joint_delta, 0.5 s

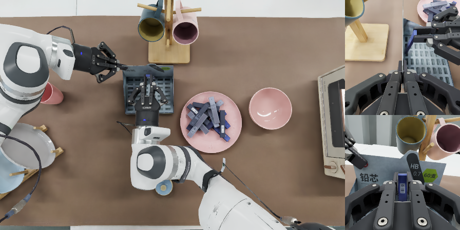R joints 37 37 12 -99 -121 115 133, 648 76 122, 100 -2 -6, -1 -99 11, 18. L joints -1 29 -12 -91 -51 116 107, 683 159 134, 1 -77 -64, -100 -1 0, 3. Camera 439 -1 854, 12 0 -99, -1 -100 0

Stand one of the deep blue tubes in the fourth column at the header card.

R506502501486497487522482 L499503501498504501502497
